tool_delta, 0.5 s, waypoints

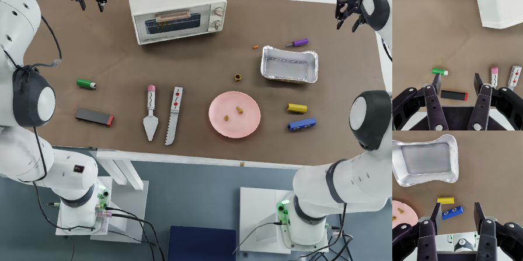R 506 817 710, -3 100 -9, 98 1 -22, 46. L -323 814 772, 1 100 -3, 100 -1 -9, 55. Camera 1111, 2 92 38, 100 -2 0

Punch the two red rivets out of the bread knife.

R613466633512495574501 L380636619499527501501
